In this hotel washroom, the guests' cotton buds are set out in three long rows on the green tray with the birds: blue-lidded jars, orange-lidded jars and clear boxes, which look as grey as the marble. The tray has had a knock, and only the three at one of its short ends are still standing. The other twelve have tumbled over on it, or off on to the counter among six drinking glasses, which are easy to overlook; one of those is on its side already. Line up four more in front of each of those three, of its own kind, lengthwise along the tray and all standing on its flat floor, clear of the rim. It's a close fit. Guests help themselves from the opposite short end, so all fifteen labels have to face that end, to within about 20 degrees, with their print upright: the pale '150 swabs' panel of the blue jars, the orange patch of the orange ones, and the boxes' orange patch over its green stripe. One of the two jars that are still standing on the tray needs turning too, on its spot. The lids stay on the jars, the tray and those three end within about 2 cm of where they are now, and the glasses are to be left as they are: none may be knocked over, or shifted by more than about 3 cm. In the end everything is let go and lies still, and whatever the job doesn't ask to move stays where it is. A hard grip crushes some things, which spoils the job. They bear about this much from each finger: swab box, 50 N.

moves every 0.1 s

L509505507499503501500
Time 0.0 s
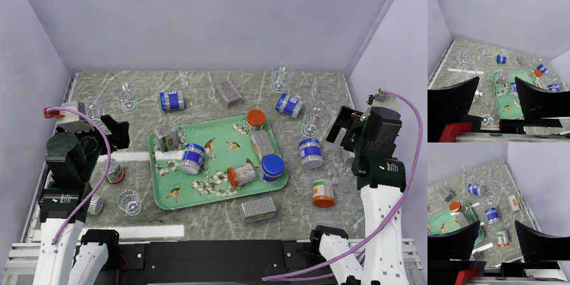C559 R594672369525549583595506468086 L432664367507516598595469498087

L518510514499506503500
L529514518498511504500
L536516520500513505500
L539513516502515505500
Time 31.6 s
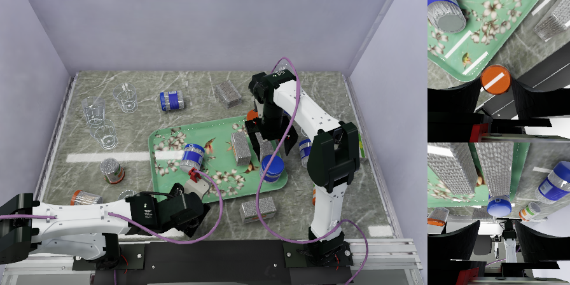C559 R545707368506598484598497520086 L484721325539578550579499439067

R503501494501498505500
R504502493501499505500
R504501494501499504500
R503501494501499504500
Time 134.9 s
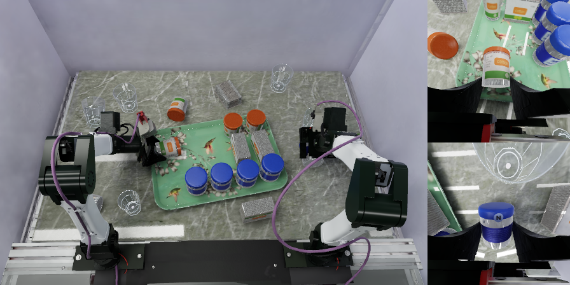C559 R585730383499586551600500502068 L459727383589537526530492405060

L502500495499501497490
L502499495499501497490
L502500495498501497490
L502500495498501497490
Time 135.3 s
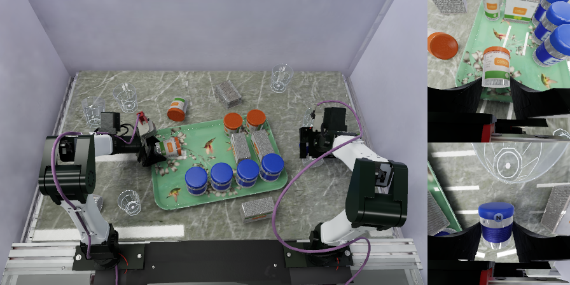C559 R585730383499586551600500502068 L459727383589537526530493405060

L502500495498501497490
L501500497
hold
hold
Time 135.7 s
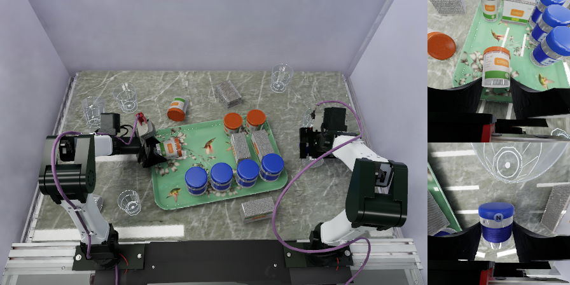C559 R585730383499586550600500502068 L459727381590535524529490405060

hold
hold
hold
R500487501 L500500500500500500520
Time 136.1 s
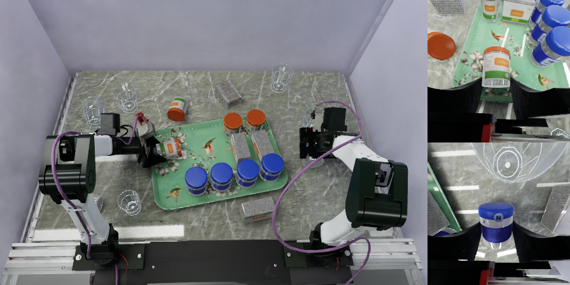C559 R585730383499586550600500502068 L460727381591535524529490405060

R500474502502500500490 L500500500500500500520
R499464501503495500490 L500500500500500500519
R499458498504491501490
R502465486502483501490
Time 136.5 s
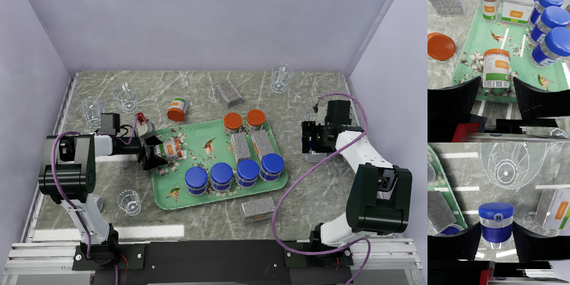C559 R585721385498585553600500504068 L460727381591534524529490405079

R506474475501476501490
R509488462498470501490
R507496455497467501490
R504502455497465501490 L499486506503499501500
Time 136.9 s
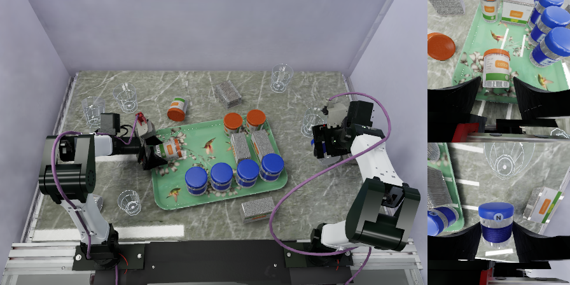C559 R592714377489585551597499523068 L460727381591534524529490405079

R501507455497464501490 L499472511506500501500
R495511463497470502490 L499470512506500501500
R493516464497470503490 L498457512507500501500
R493519466498470504490 L498450507506500501500
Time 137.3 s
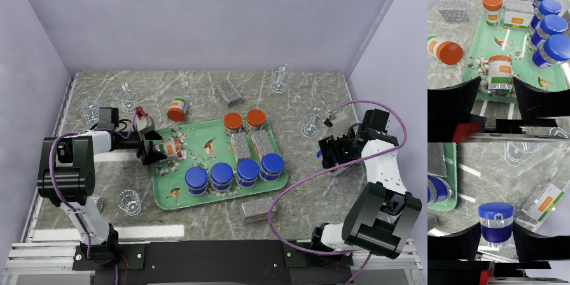C559 R596716368479587545589497546068 L459721384591534525529492405079

R493517470498474505490 L499456503504500501500
R497520474498477504490 L504459500502501506500
R496523478498477503490 L509464498500502512500
R494522482498482504490 L511476498496502519508
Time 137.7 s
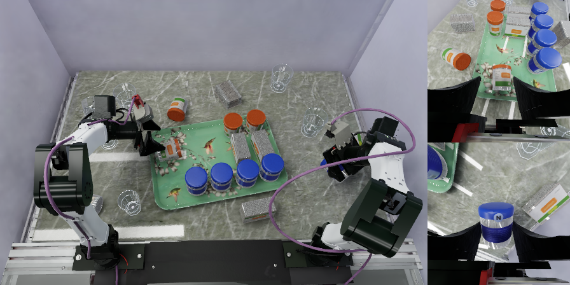C559 R599719363474588541579496561068 L460709386590537525529494404080

R490518484498487504490 L512486498495501525508
R486512488499491505490 L509497496492499529506
R485509490499494506490 L505505495490498531500
R486511493500495506490 L503507496490497533500
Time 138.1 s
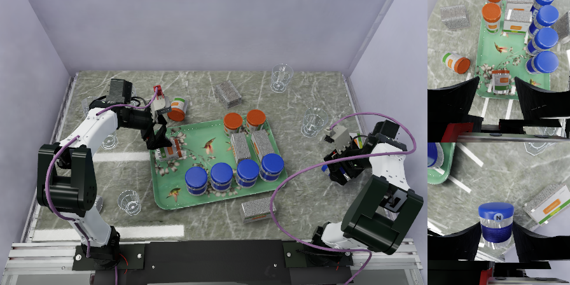C559 R600720362473588539576495565068 L465705387582554521527496404086

R488513496501496505490 L502510497490497533500
R490514497501497505490 L500513496490497534500
R493513501502497503490 L499513495490497534500
R494512502502498503490 L498511496491497535500
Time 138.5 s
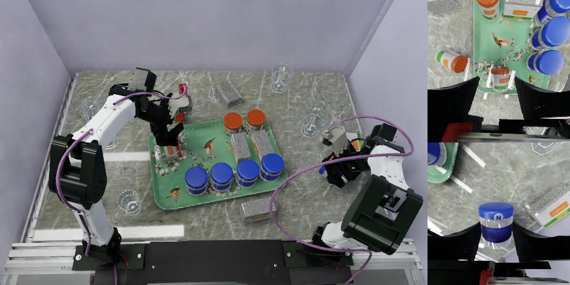C559 R599723361471588538575496566068 L470707388562577514527496404086

R494513501501498503490 L497510495492497535500
R494513500501498503490 L496510494493497535500
R494513500501498503490 L494509493493497535500
R493512499501498503490 L492508494494497533500
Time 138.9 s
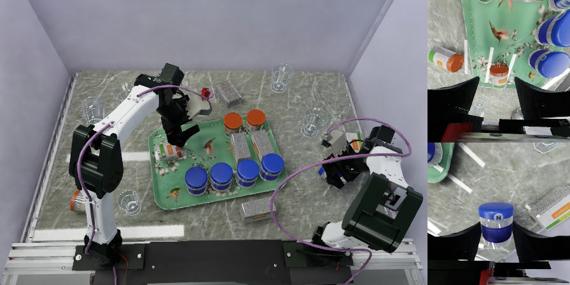C559 R599725361471588538575496567068 L474710388538592508527497404086

R493511498500498504490 L491507495495497531500
R492511496499498504490 L488506493496497528500
R491511494498498505490 L488504493497498526500
R491510495499498505490 L485502493497498522500
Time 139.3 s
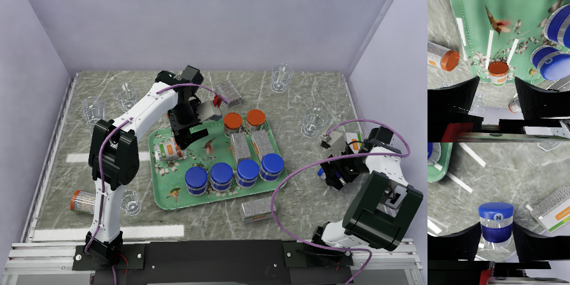C559 R599727361470588537574497567068 L475713387517598503529498404086

R491508496499498504490 L484502494497498518500
R492507496500499504490 L483502495498498515500
R492507496500499504490 L484501495498499513500
R492507496500499504490 L487500497499500512500
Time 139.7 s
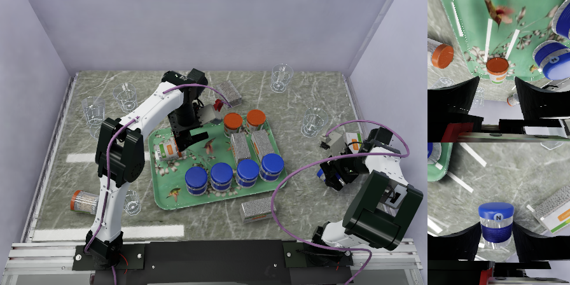C559 R598728360469588537574498567068 L472715386507600499531497405086

R492506497500499504490 L490498498500500510500
R494504498500499503490 L492497498501500508500
R496502500 L494496498501501507500
R498501501 L495495498501501506500
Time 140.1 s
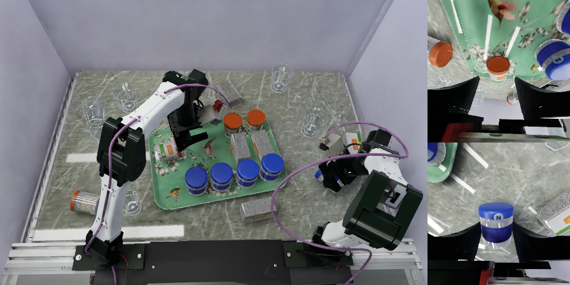C559 R597728360467587536574500567068 L471715386505600499532497405086

L496495498501502506500
L496495499501502505500
L497497499501501504500
L497499499501501503500
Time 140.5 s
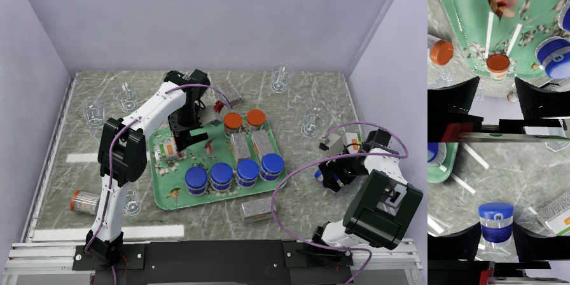C559 R596729360466587537574500568068 L471714386502600500531499405086

L497500500
hold
hold
hold
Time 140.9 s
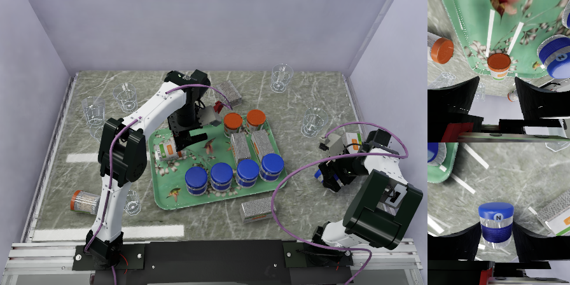C559 R596729360466587537574500568068 L470714386500600500531501405086

hold
R500500499500500500519 L501507497500500498500
R500500499500500500519 L502515495500499496500
R500500499500500500518 L502518495500499496500
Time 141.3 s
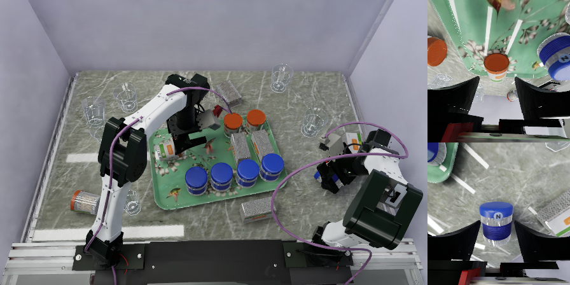C559 R596729360466587537574500568084 L469717384498600498531498405086

L505512500502499495500
L507504505505499494500
L507503506505499494500
L506504503504499495500
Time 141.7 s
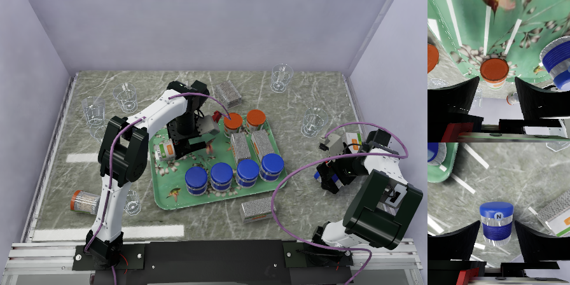C559 R596729360466587536574500568086 L468724383498600496531497405086

L506502503503499495500
R502490502501500499500 L506502503503499495500
R503481504503500499500 L506503503503499495500
R504476503 L505505502502499496500
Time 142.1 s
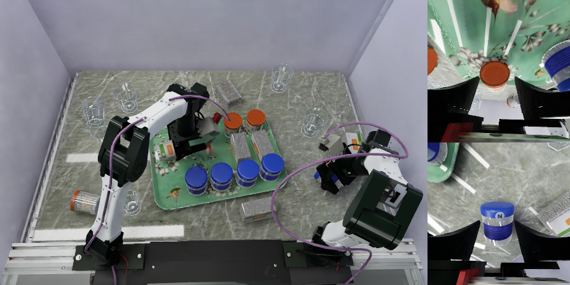C559 R596728359466587536573501568086 L469726383498600497531498405086

R504471503503500499500 L505505501502499496500
R505469502503500499500 L505505502502499496500
R504469499 L504506501501499496500
R504462496502500501500 L504505501501499497500
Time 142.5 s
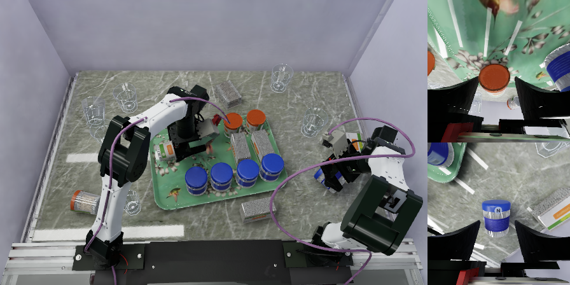C559 R597723360467586538573499568086 L469728383499600498531498405086

R505455494 L505506501501499497500
R506451492500500499500 L505506501501499497500
R506452489497500496500 L505506501501499497500
R498469492488500493500 L504505501501499497500
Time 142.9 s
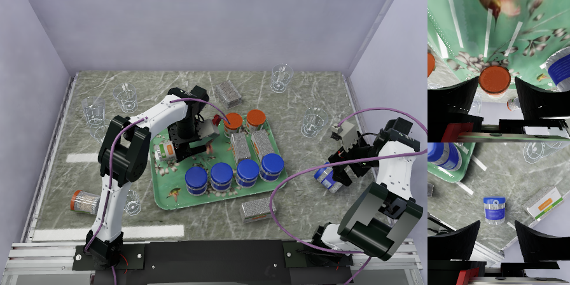C559 R599711359467586540573497568086 L469729384499600498531499405086

R493485496480500489500 L504504501500499497500
R490497501475501485500 L504504500
R491504503474504482500 L504503500
R497505504475507479500 L504502500
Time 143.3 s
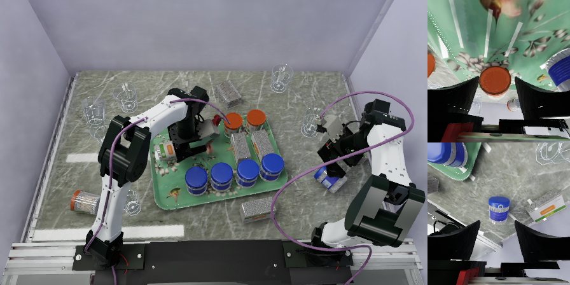C559 R594709362476595520568502573086 L469730384500600499531499405086

R500503505477509476500 L503501501500500498500
R502501506480508476500 L503501501
R503501505483508478500 L502501500
R507498501488508482500
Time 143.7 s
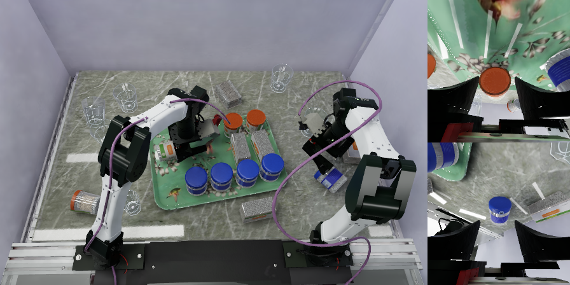C559 R590713365492600501570504572086 L469730384500600499531499405086

R507496501490507484500
R507495501491506485500
R505495502492504487500
R506498500493503488500 L500501500500500500460
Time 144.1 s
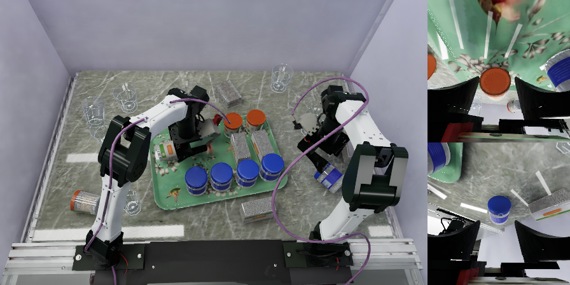C559 R590714366501600494572504569086 L470730384501600499531499405081

R508499498494503489500 L500501500500500500460
R509499499494503489500 L500500500500500500460
R509499499495502490500 L500500499500500500460
R508497500496502491500 L500500499500500500460
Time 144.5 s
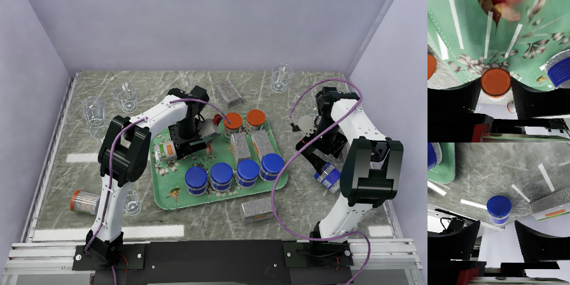C559 R590716365505599489573504569086 L470730384501600499531499405066

R507494500498502493500 L500500499500500500460
R506492501499502493500
R506493501499501494500
R506493501499501494500
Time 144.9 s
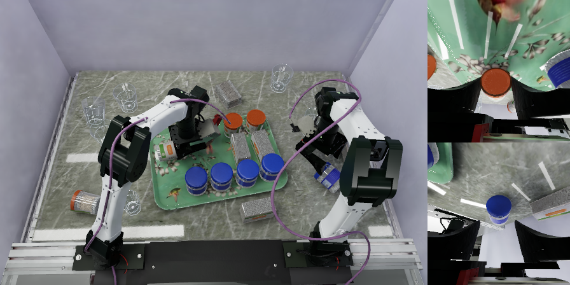C559 R591716365507599488573503568086 L470730384501600499531499405066

R506493501499501494500
R505493501499501495500
R503495500499501497500
R502498498
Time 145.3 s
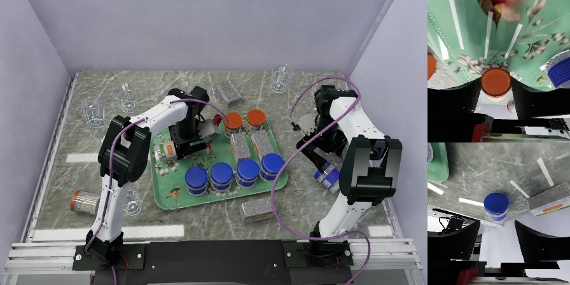C559 R592715366511599488574500567086 L470730384501600499531499405066

R501500498
hold
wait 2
R498512499 L500485501
R497522497500499502500 L501470502502500499490
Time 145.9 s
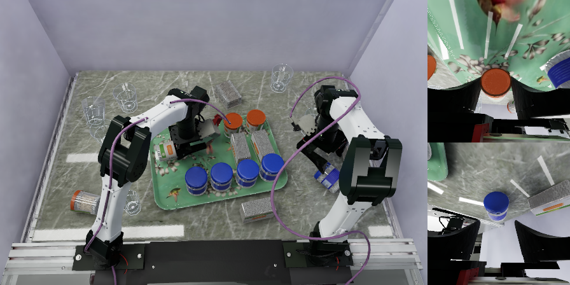C559 R592715365512598487574500567086 L470730384501600499531499405066

R497526497 L501459505503500495490
R497526498 L501451509505501490490
R497521503502499502500 L505452510507501482490
R497519504503499502500 L508454510508502476490
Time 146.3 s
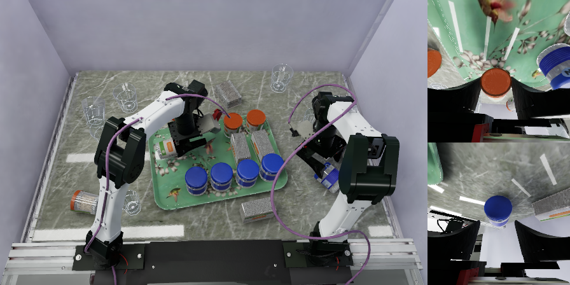C559 R592720364512598485574501567086 L471722384509600499532496405066

R497518502502499502500 L511456511509503473490
R497518501502499502500 L515461511509504471490
R497518501502499502500 L521463513509505470490
R497517501 L525463514510506469490
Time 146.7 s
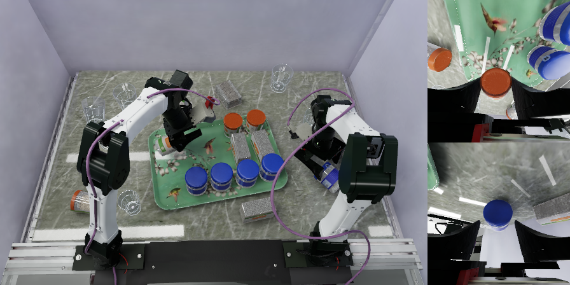C559 R592724364512598486574501567086 L473714384532595503531492405066

R497516502 L526462515511506468490
R497515502 L527461516512505467490
R497515501 L527461516512504467490
R497514500 L528460518512504466490
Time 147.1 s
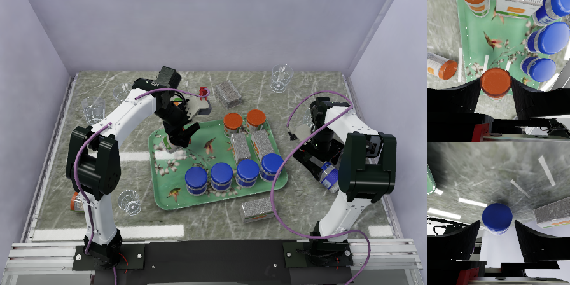C559 R592726364512598487574500567086 L478710385553585505528489405066

R497514500 L529460519512504466490
R497513500 L529459519513505465490
R497512501 L529457520513505465490
R497511502 L528455520513505465490
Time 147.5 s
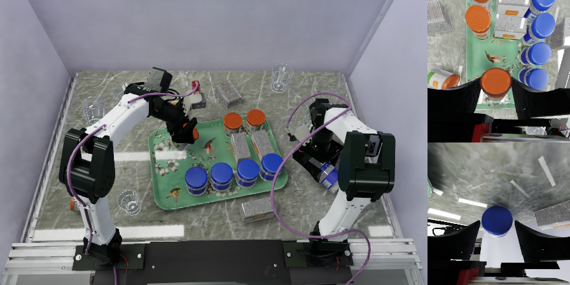C559 R592728364512598487574500567086 L485706387576565508523485404066

R497510502 L527455521513506465490
R497509501 L526457521513507465490
R497508500 L524461521513508465490
R497507500 L523464522513509466490
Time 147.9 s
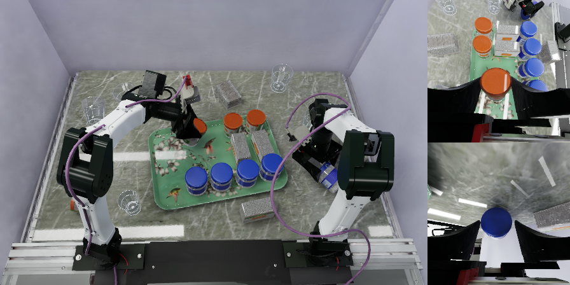C559 R592729365512598487574500567086 L491702391591541508516484403066

R497506500 L522473523514512467490
R498505500 L521484524514514468490
R498505499 L518503522513515472490
R498505499 L514514518512515476490
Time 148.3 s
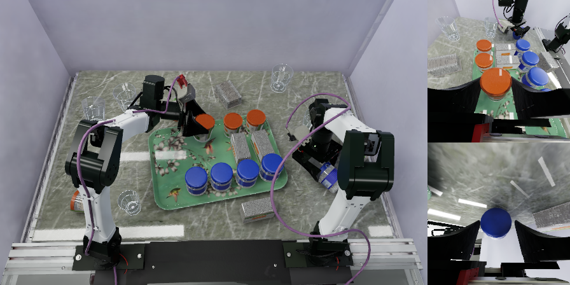C559 R592729365512599488574500567086 L497704395599516501503485401066

R498505499 L510512514514514481490
R498504499 L508507512515513484490
R498504499 L504496508515509489490
R499504499 L501487507514506492490
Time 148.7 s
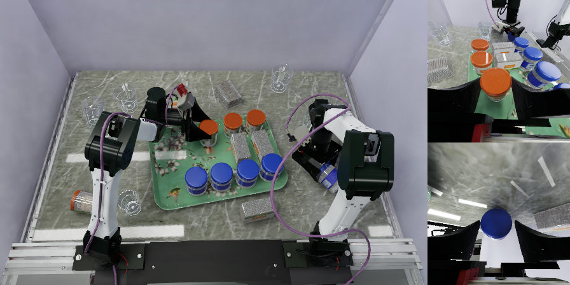C559 R592730365511599488574500567086 L500713397600503492492487401066

R499503500 L499479508513503495490
L499480509512501496490
L502492511509500497490
L505499513508500497490
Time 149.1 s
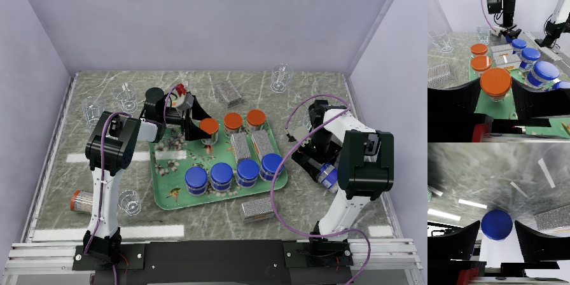C559 R592730365510599488574501568086 L500710396599501488488494401066

L505502513507500498490
R501500499500500499460 L506509512504500499490
R501499499500500499460 L505510510503499499490
R501499499500500499460 L505507511504499499490
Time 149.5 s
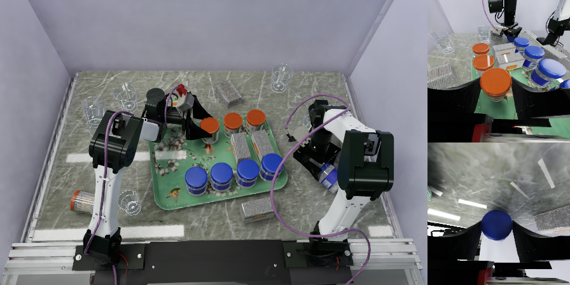C559 R592731365510599488573501568070 L501713398599500488488495401066

R500499499500500499460 L505507510504499499490
R500500499500500500460 L505506511504499499490
R500500499500500500460 L505505511505499499490
L504506512504498499490
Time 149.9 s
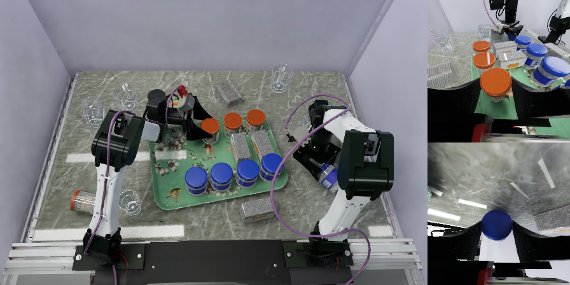C559 R592731365510599488573501568070 L501715399599500488488495401066

L503506512504498499490
L503505511504498499490
L503502510504498499490
L503500510504498499490
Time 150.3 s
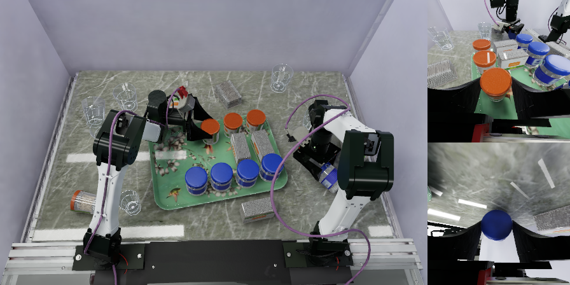C559 R592731365510599488573501568070 L501717400599500488488495401066

L503500509504498499490
L503500509504498499490
L503500509504498499490
L502500508503498499490
L502500505
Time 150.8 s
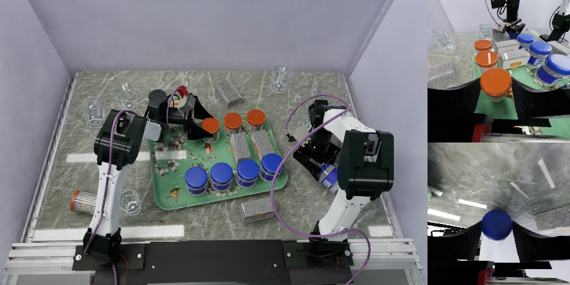C559 R592731365510599488573501568070 L501717401599500488488497401066

L501500503
L501500502
hold
hold
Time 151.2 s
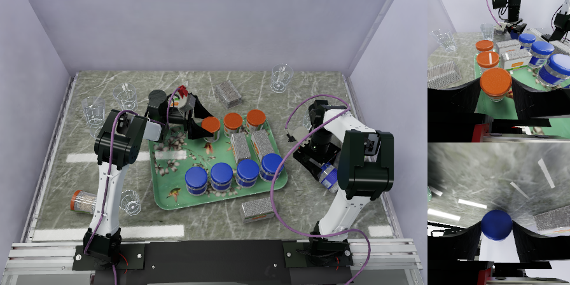C559 R592731365510599488573501568070 L502717402599500489489498401066

hold
hold
hold
R500485502501500500490 L500500499500500500520
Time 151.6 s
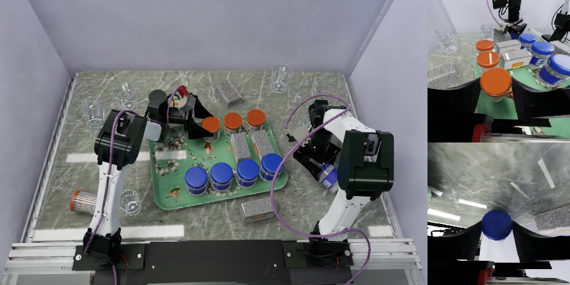C559 R592731365510599488573501568070 L502717402599500489489498401066

R500471504502500500490 L500500500500500500520
R494458502505498503490 L500500500500500500519
R487446501507495506490
R487450501508495507490
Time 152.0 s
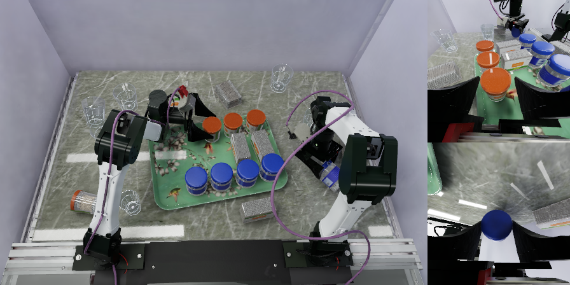C559 R590724365508599491573501569070 L502716402599500489489498401085

R478454496508493509490
R471461490506493512490
R466464486506492513490
R463464484506492514490
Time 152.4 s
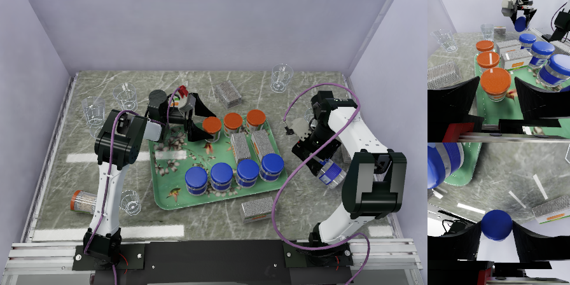C559 R583714362499600498568502574070 L502716402599500489489498401085

R463466483506493514490
R460469482506493515490 L499487499501500500500
R458470482506494515490 L499474499502501500500
R456470483506494516490 L496467499500497501500
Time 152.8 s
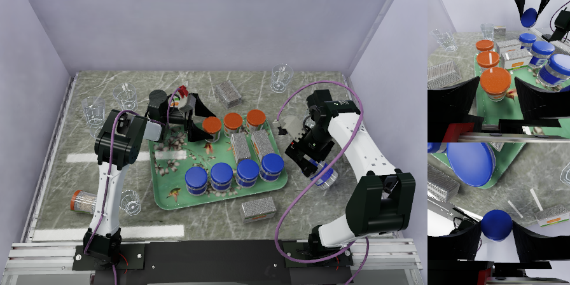C559 R572706358487599504560505580069 L502717402599500490490497401085

R456470482506494516490 L493459498499494501500
R454471484507495516490 L487457504498486502500
R453470488508495517490 L482465508497479504500
R453471490508495517490 L478479512494475506500
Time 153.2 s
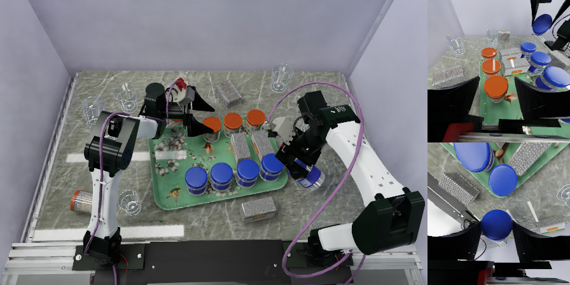C559 R560700353474596509552507585069 L501706403600502500500497400085

R454472492508496517490 L474489516493473507500
R453472493508496518490 L470493518492472508500
R451471494509496519490 L468494518492471509500
R449472493509495520490 L466493518493471509500
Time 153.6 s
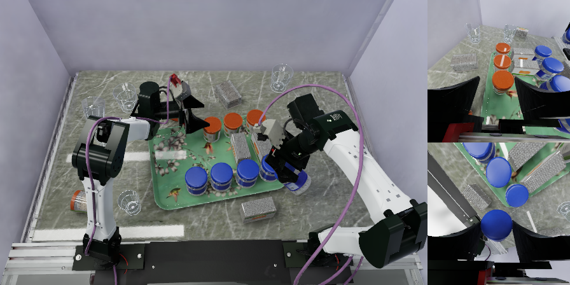C559 R548695349461592510544509589069 L494705408596510526527490404085

R448473493508495520490 L465492518494471510500
R448474492507495520490 L463493517494470510500
R448475492507495520490 L462495516493470510500
R447474493507495521490 L463496515492470510500
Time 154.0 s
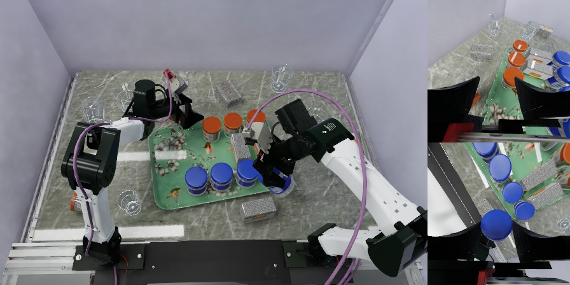C559 R535691344449585510535510593069 L486704413584522549552488415085

R446471493508495522490 L463494516493470509500
R445469494508495523490 L465491516494470509500
R444468494508495524490 L468487515495471508500
R444468494507494524490 L470486514495471507500
